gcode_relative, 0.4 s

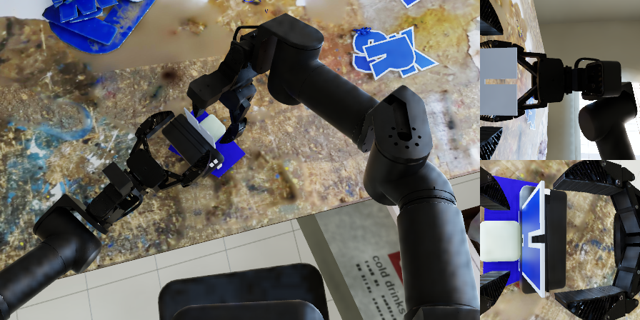R 481 8 30, -29 40 -87, 82 57 -1, 76. L 460 40 102, 58 -82 0, -82 -58 -1, 105. Camera 157 -8 1046, 23 -3 -97, -14 -99 0

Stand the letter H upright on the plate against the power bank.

T1 G91 G1 X21.1 Y-31.3 Z61.9 A0.2 B0.2 C0.2 S90.2
T2 G91 G1 X-22.0 Y31.2 Z48.0 A0.0 B0.0 C0.0 S104.9
